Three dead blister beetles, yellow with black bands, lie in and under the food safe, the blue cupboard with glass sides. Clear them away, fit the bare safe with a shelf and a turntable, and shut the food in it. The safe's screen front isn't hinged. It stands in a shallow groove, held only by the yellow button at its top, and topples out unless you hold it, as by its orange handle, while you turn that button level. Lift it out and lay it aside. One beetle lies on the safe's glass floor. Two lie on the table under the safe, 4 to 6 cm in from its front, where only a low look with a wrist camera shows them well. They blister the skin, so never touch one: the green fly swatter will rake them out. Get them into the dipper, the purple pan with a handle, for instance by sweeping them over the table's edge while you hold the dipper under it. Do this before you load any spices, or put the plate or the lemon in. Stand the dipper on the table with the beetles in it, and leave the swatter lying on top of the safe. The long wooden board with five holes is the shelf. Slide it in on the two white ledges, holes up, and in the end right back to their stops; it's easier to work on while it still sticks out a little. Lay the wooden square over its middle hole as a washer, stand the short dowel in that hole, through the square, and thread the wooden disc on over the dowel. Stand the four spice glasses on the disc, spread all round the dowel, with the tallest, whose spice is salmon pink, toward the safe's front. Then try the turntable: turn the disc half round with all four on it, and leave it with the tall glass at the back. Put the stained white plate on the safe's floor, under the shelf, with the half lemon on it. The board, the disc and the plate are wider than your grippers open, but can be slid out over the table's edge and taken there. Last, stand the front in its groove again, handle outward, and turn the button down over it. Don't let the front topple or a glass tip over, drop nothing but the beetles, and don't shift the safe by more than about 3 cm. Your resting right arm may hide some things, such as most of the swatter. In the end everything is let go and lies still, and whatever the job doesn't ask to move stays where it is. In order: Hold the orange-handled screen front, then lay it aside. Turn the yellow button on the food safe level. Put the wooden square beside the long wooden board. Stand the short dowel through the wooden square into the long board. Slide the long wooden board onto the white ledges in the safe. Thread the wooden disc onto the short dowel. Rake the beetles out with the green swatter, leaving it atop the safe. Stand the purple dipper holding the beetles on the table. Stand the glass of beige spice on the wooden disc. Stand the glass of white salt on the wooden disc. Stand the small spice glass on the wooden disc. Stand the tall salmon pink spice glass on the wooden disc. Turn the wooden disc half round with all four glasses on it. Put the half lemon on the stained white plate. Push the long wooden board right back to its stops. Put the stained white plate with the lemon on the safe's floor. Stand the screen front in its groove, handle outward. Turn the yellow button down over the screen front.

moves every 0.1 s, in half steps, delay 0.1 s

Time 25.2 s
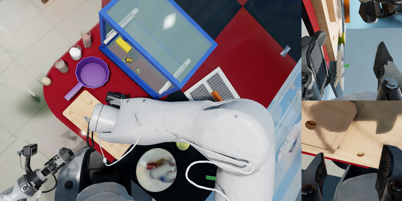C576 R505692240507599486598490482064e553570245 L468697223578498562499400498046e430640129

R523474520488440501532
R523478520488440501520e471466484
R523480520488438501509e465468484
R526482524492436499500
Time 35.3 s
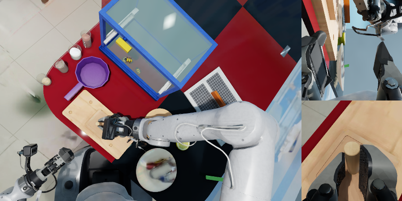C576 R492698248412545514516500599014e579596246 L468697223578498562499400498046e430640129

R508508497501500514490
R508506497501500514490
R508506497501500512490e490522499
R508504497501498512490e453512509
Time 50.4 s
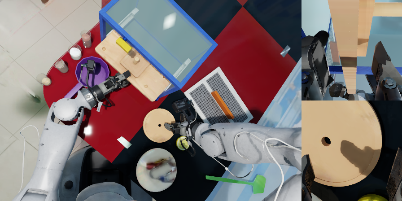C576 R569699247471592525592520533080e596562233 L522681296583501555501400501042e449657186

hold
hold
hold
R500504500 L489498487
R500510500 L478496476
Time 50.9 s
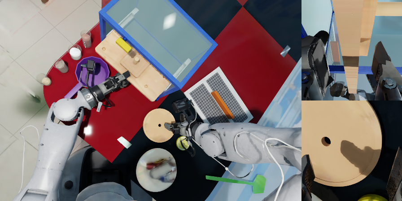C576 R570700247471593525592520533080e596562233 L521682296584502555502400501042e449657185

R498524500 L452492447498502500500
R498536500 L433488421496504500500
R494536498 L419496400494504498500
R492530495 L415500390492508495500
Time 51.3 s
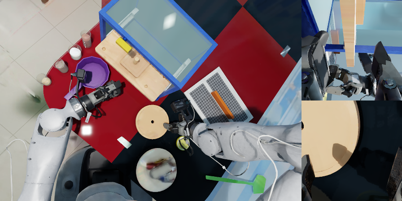C576 R570704248472593525592519533080e596566235 L511680284585503553501400503042e443658173

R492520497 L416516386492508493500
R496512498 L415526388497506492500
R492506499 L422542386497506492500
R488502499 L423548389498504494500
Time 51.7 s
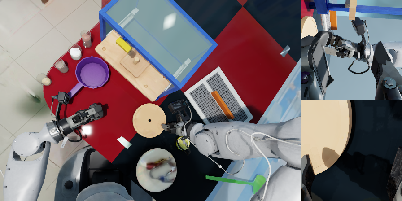C576 R568708247472593525592520533080e596570236 L495683261588499548496400506042e434655156

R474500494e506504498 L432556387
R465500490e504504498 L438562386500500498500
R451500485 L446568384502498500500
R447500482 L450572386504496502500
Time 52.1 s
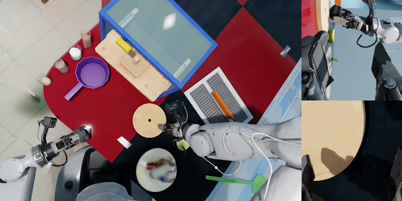C576 R564708246472593526593519533080e597572237 L482693238589496546493400504042e428649144

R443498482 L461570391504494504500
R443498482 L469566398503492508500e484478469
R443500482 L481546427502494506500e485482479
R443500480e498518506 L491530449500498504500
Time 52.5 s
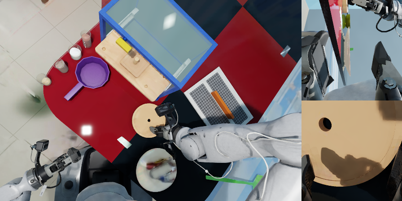C576 R554708244472593526593519532080e594574238 L474706218587498550498400499042e426645137

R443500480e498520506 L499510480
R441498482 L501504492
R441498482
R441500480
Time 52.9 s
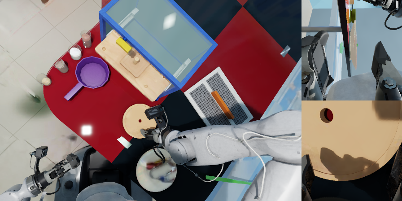C576 R544708241472593526593519532080e592577240 L473709213586499550499400499042e425644136

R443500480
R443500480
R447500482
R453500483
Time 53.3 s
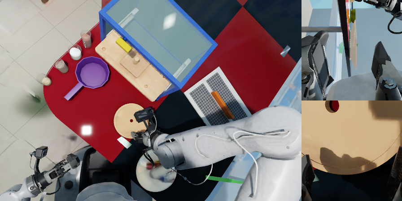C576 R534708238472593526593519532080e588581243 L473709213586499550499400499042e425644136

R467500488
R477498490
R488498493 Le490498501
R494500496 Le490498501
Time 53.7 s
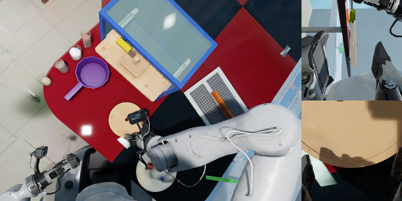C576 R528708237472592525592519533080e586583244 L473709213586498551499400499042e425644136

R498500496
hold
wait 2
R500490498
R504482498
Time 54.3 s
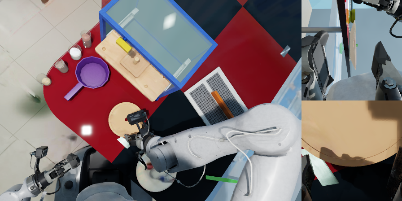C576 R528707236471592525592520533080e585582244 L473709213586498550499400499042e424644136

R509480511499480490500
R515482521497458482500
R509486545502438474480
R511494551504428468480
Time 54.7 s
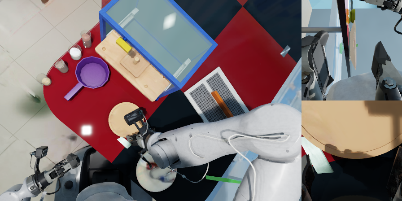C576 R531705238476596515583512555074e577573244 L473709213586498550499400499042e424644136

R508498555504422466487
R510500553504422466500
R510498555504422466500e414480494
R511498551502422464500e424492493
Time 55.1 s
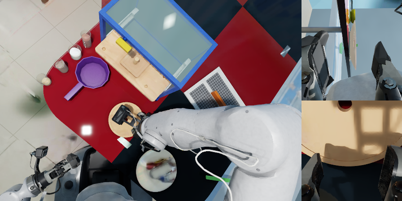C576 R533704247491599508548497588061e560565244 L473709213586498550499400499042e424644136

R505500550502424466500
R503500548502424466500
R509500549502422466500e450514495
R509500549500422466500e472520500
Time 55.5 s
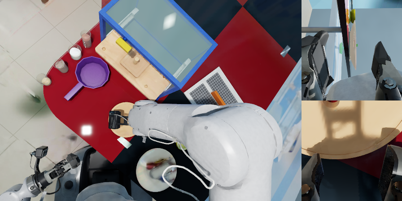C576 R536704257511599509493492599061e545565242 L473709213586498550499400499042e424644136

R509506543500438472500
R511510541501448478500
R522518534501470486500e521532515
R522526526500492494500e550538525
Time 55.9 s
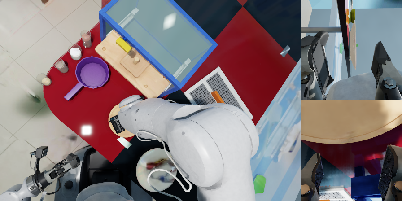C576 R539705268525595518449497586061e541570243 L473709213586498550499400499042e424644136

R513528509
R504524502
R494514496
R489506491e520512507
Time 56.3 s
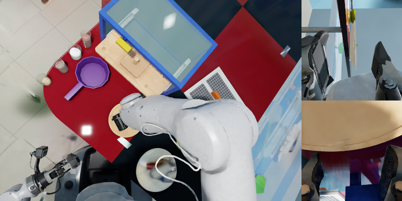C576 R540709268525595516451498587061e546575245 L473709213586498550499400499042e424644136

R475500482e518510505
R468502472
R464502467
R464500467
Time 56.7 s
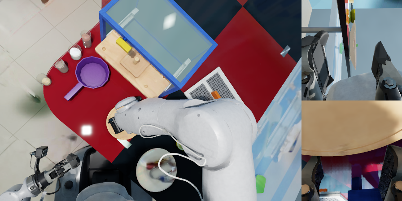C576 R536709265525595517451497587061e547577246 L473709213586498550499400499042e424644136

R464500467e502512502
R464502467e506516504
R464502467
R464502469
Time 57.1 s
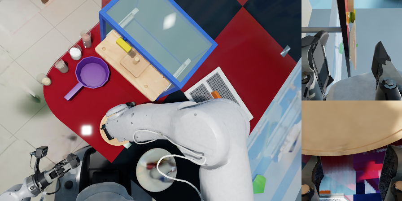C576 R528709259525595517451497587061e545579246 L473709213586498550499400499042e424644136

R464500469
R464500467
R464500467e498518502
R464502467e500522502
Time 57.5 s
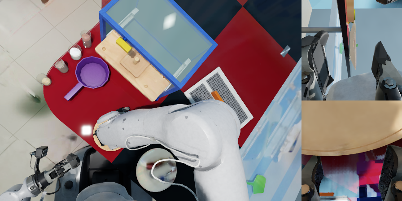C576 R523709254525595517451497587061e542581246 L473709213586498550499400499042e424644136

R464504467
R466500470
R464500469
R462500469
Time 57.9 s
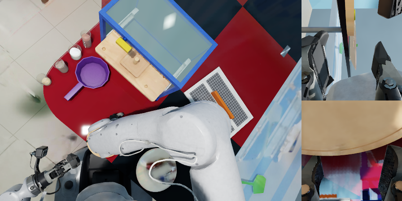C576 R516709248525595517451498587061e541584246 L473709213586498550499400499042e424644136

R470500476e494518500
R477500482e500516502
R487502491
R494500498
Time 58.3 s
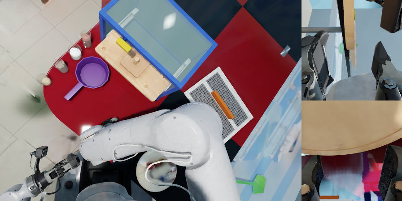C576 R511709243525595516451498587061e538586245 L473709213586498550499400499042e424644136

hold
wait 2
R504486506
R507470509
R534456506502516504500
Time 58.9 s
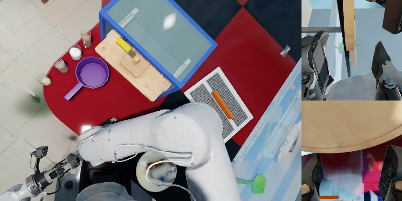C576 R511708243525595517450498587061e540585245 L473709213586498550499400499042e424644136

R558450500501534508500
R589462488503562512500 L512502507
R604476477505580516500 L521502511
R616486468505586516500 L539502521
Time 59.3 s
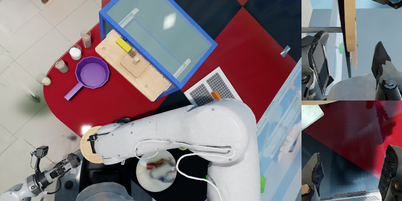C576 R526700241522597511487491599061e559578246 L475709214586499550499400499042e426645136

R616486468505586516500 L548502527
R617486466503586518500 L542500525
R615484466503588518500 L533500520
R615484466505588516500 L517502511502500500460
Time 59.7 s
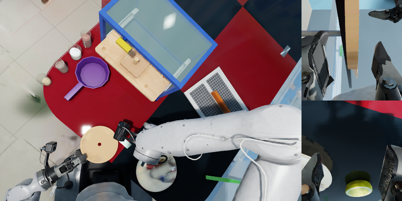C576 R546698235515599505540489591061e586577242 L482710218586499550499400499042e430646138

R608486467505586518500 L508500505502500498460
R598488469503578516500e658518354 L500500500500500500471
R588490472503570514500e631524341 L502500500500500500489
R612498468495584518500 L500500500500500500489
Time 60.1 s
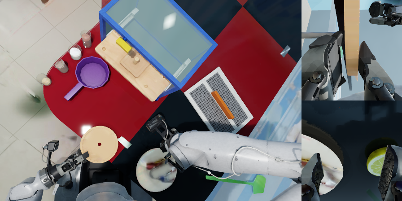C576 R566695228507600502583493556061e617578219 L484710219586498550499400498012e431647139

R643504460487602521500 L500500502500500500489
R633510459485606521477e527448366 Le512502499
R641508453483610519477e497416420 Le512502499
R654506442481620513485e486408437
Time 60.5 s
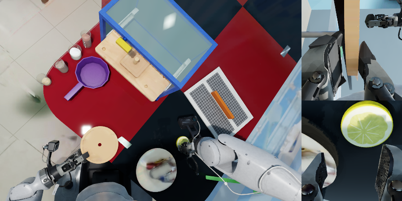C576 R584696219495600492599505509047e630577192 L484710219586498550499400498012e432647138

R657502434481622507500e483418449
R637496427484612501500e481432461
R605494423486594499500
R578494417490586501500
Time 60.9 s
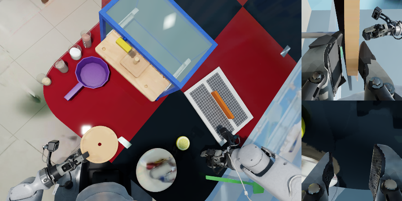C576 R608696205478597489571508430039e627563183 L484710219586498550499400498012e432647138

R574494413490586501500
R574494409490586503500
R574496411490586503500
R578500419488580503500
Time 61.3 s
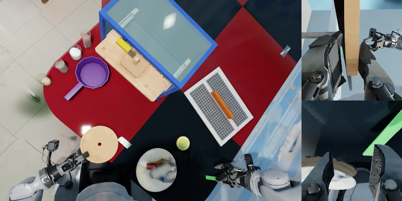C576 R619695191471596498524505403039e625559179 L484710219586498550499400498012e432647139

R575500427490574503500
R557504452494552504500
R538504467494532502500
R517504487498514502500
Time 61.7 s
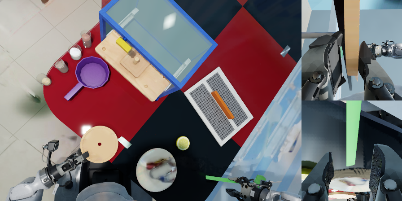C576 R631695180470595505479499402039e626560177 L484710219586498550499400498012e432647139

R506502494
hold
hold
hold
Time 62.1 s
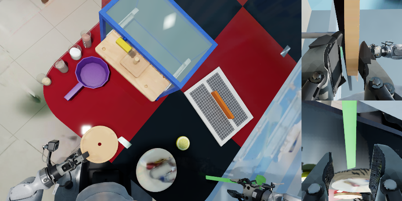C576 R633695179469595506476498403039e627561177 L484710219586498550499400498012e432647138

hold
L500484500
L500466500
L500438500
L500420500
L517414539500498502490
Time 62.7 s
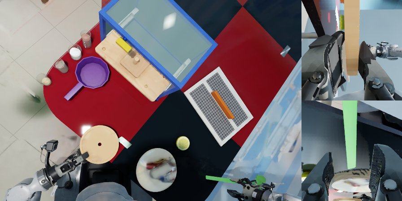C576 R633695179469595506476498403039e627562177 L484699220586498550498400499012e433644134

L535420577500498506490
L545416605504496504490
L547416609504496504490
L549414612
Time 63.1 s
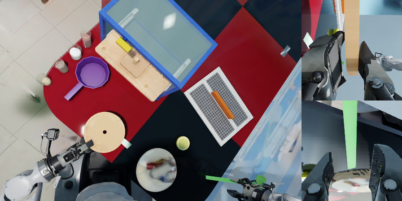C576 R633695179469595506476498403039e627562177 L490686235585503552503400501012e437644133

L549412612504498502490
L547412611504496504490
L547408609504496504490
L547410611502496504490
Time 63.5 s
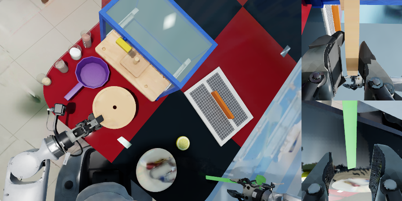C576 R633695179469595506476498403039e627562177 L499671258584506554506400502012e442651145

L546412613502496506490
L548426620497496510490
L550440626493496512490
L552476614491496511490
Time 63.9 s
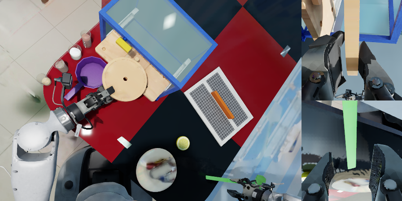C576 R633695179469595506476498403039e627562177 L508657284580516557514401508012e448656167

L555506600489496511490
L550518564491498507490
L541506539
L523504516e491500521
